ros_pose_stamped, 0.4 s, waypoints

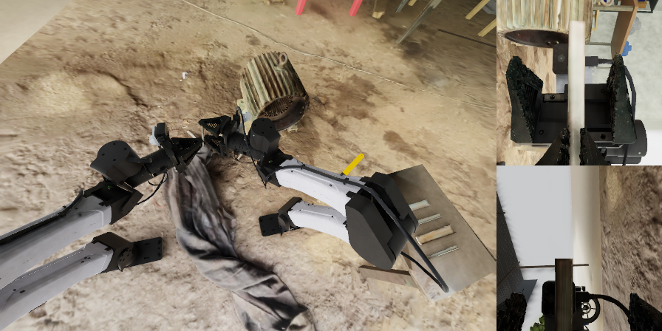R 283 -26 229, 56 82 -7, -6 -4 -100, 70. L 237 -5 238, 43 -90 -3, 3 -2 100, 10. Camera -43 -46 651, 41 -18 -90, -20 -97 10
right_pose: {position: {x: 0.2830, y: -0.0263, z: 0.2292}, orientation: {x: -0.695, y: 0.225, z: -0.193, w: 0.655}}
right_gripper: {position: 0.0695}
left_pose: {position: {x: 0.2373, y: -0.0047, z: 0.2378}, orientation: {x: 0.699, y: 0.163, z: 0.146, w: 0.681}}
left_gripper: {position: 0.0097}

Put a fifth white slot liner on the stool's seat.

right_pose: {position: {x: 0.2879, y: -0.0181, z: 0.2407}, orientation: {x: -0.682, y: 0.218, z: -0.201, w: 0.669}}
right_gripper: {position: 0.0295}
left_pose: {position: {x: 0.2365, y: -0.0046, z: 0.2441}, orientation: {x: 0.695, y: 0.159, z: 0.147, w: 0.685}}
left_gripper: {position: 0.0000}
